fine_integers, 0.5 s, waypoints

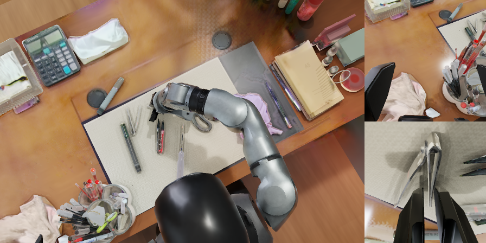R 345 -9 13, 20 26 -95, -75 66 2, 9. L 147 357 254, 74 -36 -58, -42 -91 3, 82. Camera 107 15 944, 18 -8 -98, -42 -91 0
34467,-915,1268,-11666,25892,2233,867,14738,35692,25412,25491,-5448,13141,8180

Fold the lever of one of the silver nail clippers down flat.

34512,-1379,1994,-11594,26001,2113,1584,14740,35679,25419,25488,-5457,13141,8180
